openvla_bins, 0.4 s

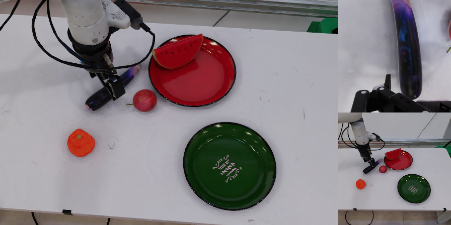R -163 -65 873, 0 47 88, 66 66 -35, 88. Camera 813, 0 -47 -88

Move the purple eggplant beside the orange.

138 108 139 127 125 119 255
